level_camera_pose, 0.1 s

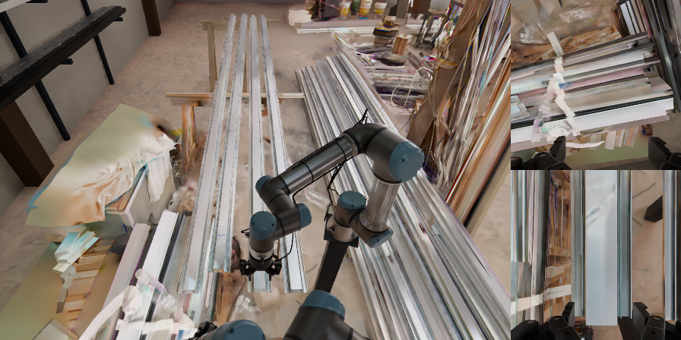R 22 964 509, -1 100 0, 100 1 1, 66. L -154 745 189, -45 88 15, -30 1 -95, 88. Camera 1920, 0 67 75, 100 -1 0
R505741377499600500600501501066 L462686297455588515470501405088

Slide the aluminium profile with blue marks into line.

R506741377500600500600500501065
